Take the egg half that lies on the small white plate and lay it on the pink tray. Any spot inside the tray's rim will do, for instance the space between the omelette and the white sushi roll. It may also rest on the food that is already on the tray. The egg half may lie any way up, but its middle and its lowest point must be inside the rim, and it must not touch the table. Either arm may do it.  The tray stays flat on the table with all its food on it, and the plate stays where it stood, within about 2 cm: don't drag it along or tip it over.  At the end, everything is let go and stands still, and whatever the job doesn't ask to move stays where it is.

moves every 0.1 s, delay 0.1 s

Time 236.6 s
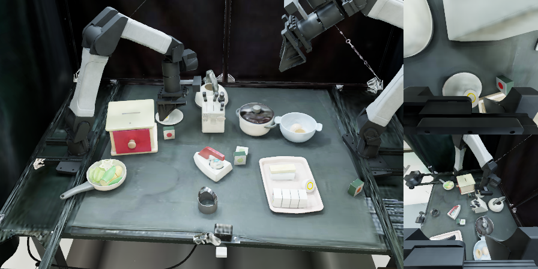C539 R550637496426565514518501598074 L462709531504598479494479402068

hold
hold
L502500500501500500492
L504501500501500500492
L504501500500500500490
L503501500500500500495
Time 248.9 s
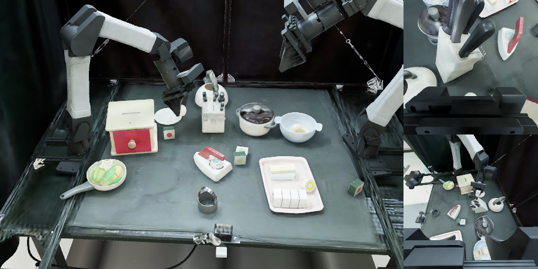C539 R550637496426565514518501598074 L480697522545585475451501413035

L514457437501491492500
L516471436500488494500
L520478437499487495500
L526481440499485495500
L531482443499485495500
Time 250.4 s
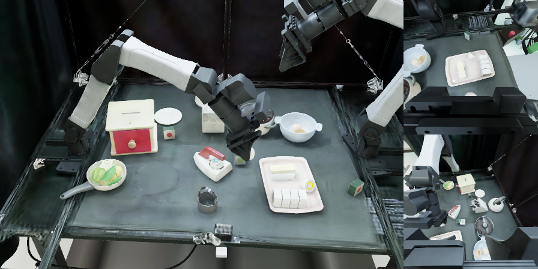C539 R550637496426565514518501598074 L532689454563577488480501402035

L551508484499491491500
L543509487499491491500
L531506490499492491500
L526502491499493490500
L519496492499495491500
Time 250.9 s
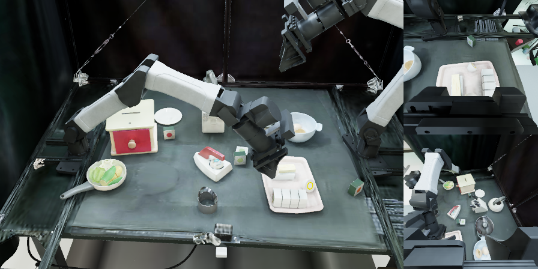C539 R550637496426565514518501598074 L547700449567574494491500400035

L516492493500497492500
L513487495500499493500
L513485496500500493500
L512483496500500493500
L512483496500500493500
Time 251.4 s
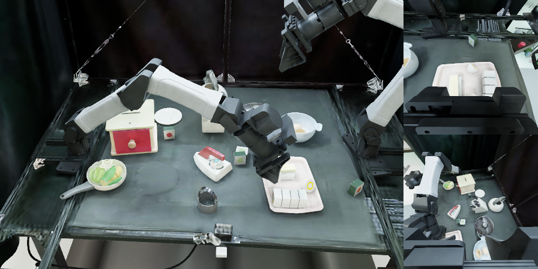C539 R550637496426565514518501598074 L549703448568573496494499400035

L512483496501501493500
L512483496501501493500
L509486496501501495500
L504492498501501497500
L501497499
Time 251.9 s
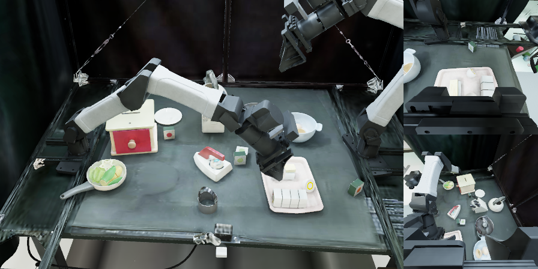C539 R550637496426565514518501598074 L552699447572569495495498400035

hold
L499501501
L499502501
hold
hold
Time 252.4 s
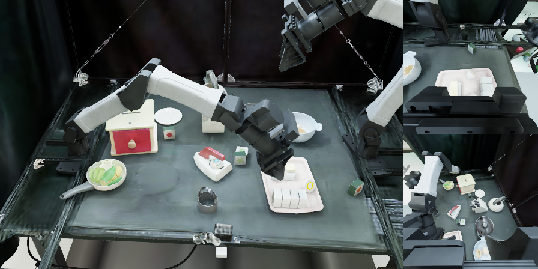C539 R550637496426565514518501598074 L552698447573569495494499400035

hold
hold
L499502500
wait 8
L499508499
L499515499
L497521499
L497523499
L497519499
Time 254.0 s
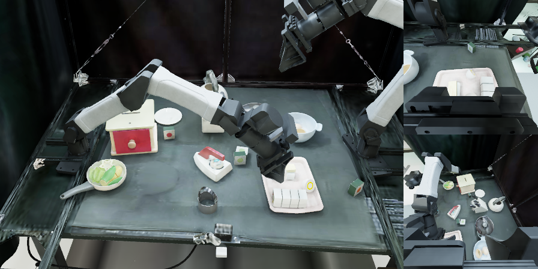C539 R550637496426565514518501598074 L553701447573568495494499400035

L497517499
L497517499
L497518499
L497516499
L497516499
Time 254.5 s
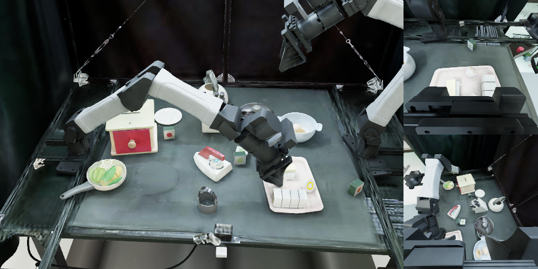C539 R550637496426565514518501598074 L552705447574568495494499400035

L497516499
L498514499
L497514499
L497513499
L497511499
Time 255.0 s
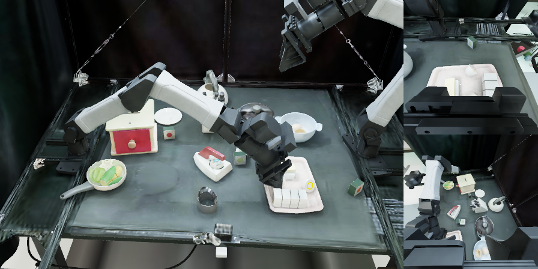C539 R550637496426565514518501598074 L552708447573568495494499400035

L497510499
L498509499
L498509499
L498508499
L499504500
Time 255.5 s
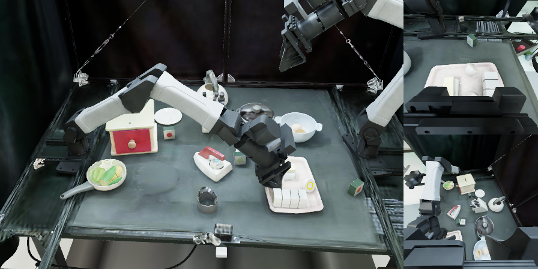C539 R550637496426565514518501598074 L552710447573568495494500400035

L499503500
L499503500
L499503500
L499503500
L499503500
L499503500
L499503500
L499503500
L499503500
L499502500
L499502500
L499503500
L499502500
L499502500
L499502500
L499502500
L499502500
L499502500
L499502500
L499502500500500501514
L499502500500500501511
L499502500500500500506
L499502499
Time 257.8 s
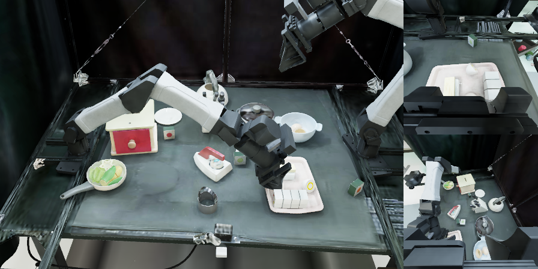C539 R550637496426565514518501598074 L552710447573568496495500400046

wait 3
L500494499
L501487499499500498500
L503475498499501496500
L504463498498501494500
L502448499498500494500
L500433499498500494500
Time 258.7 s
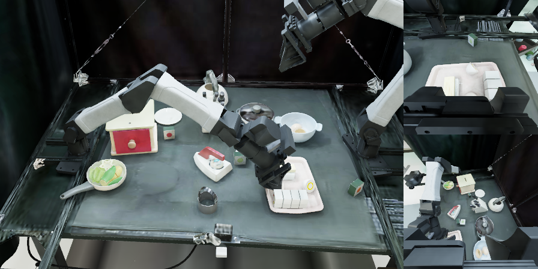C539 R550637496426565514518501598074 L552710447572569497495501400044

L499422500498500492500
L508420498496500488500
L515422498495500485500
L516428498495500485500
L511425499496500486500
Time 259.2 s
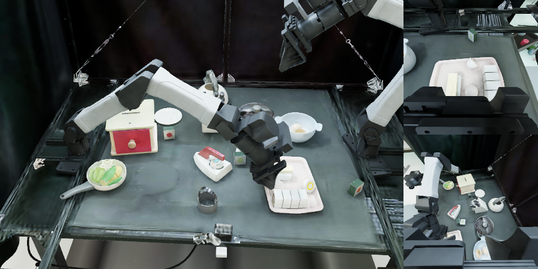C539 R550637496426565514518501598074 L547707448568573498494502400044

L510427500496500487500
L511428500496500486500
L513432499496500486500
L512438499496500487500
L512442499496500488500
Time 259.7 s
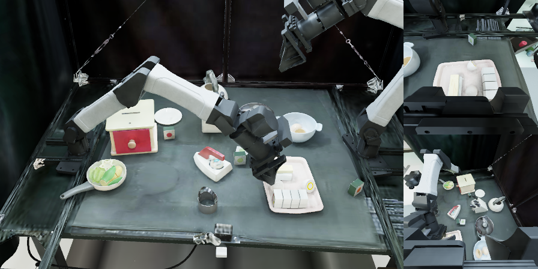C539 R550637496426565514518501598074 L546703448569573497494502400044

L512442499496500488500
L511445499496500488500
L511453500497500490500
L509467501498499493500
L505484502499499496500
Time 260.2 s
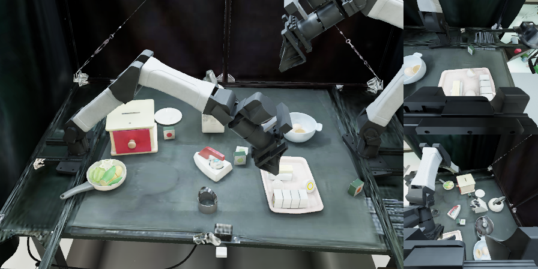C539 R550637496426565514518501598074 L549691447575566495494499400044

L501501503
L499509503
L498509502
L498509502
L498509502
L498509501
L498509501
L498509501
L498509501
L498507500
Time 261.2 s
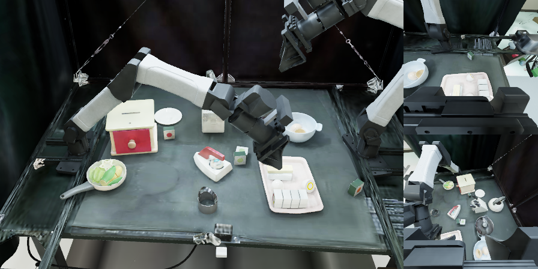C539 R550637496426565514518501598074 L550687447577564494494498400044

L499505500
L500503500
L500502500
L500502500
L500502500
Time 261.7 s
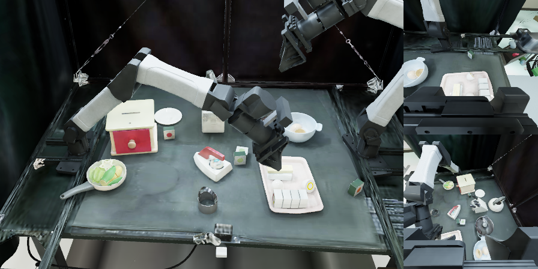C539 R550637496426565514518501598074 L549688447576564494494499400044

L500502500
L500502500
L500502500
L500502500
L500502500
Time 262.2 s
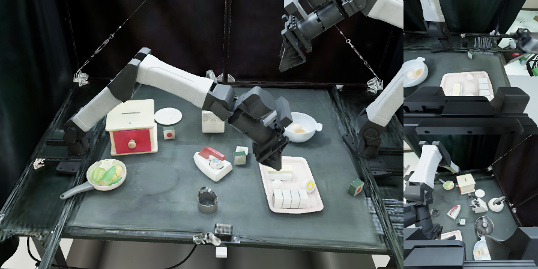C539 R550637496426565514518501598074 L549688447576564494494499400044

L500502500
L500502500
L500502500
L500502500
hold
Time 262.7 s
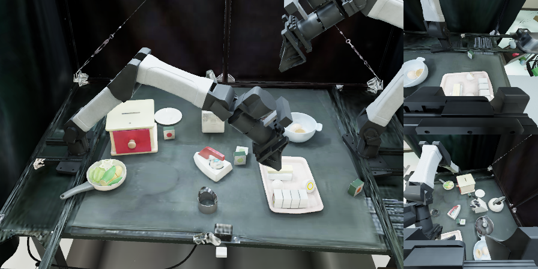C539 R550637496426565514518501598074 L549688447576564494494499400044

done
